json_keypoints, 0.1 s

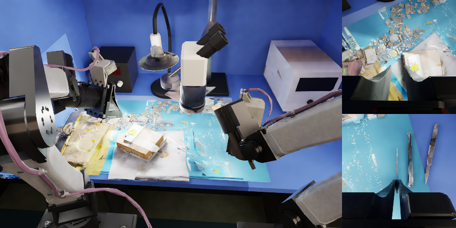R 259 -147 27, 81 -19 -56, -22 -97 1, 8. L 307 226 101, 67 -50 -55, -52 -84 14, 27. Camera -241 -1 548, 77 8 -63, 8 -100 -3
{"right": {"points": [161.9, -124.5, 93.3, 262.2, -133.5, 26.5, 255.9, -161.1, 26.8]}, "left": {"points": [227.2, 285.7, 166.7, 295.1, 205.8, 103.8, 319.4, 245.2, 97.4]}}

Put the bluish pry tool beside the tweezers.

{"right": {"points": [159.1, -126.6, 90.3, 258.4, -136.0, 22.7, 254.2, -156.6, 22.7]}, "left": {"points": [226.0, 285.7, 163.7, 293.2, 203.9, 102.8, 317.9, 242.2, 96.1]}}
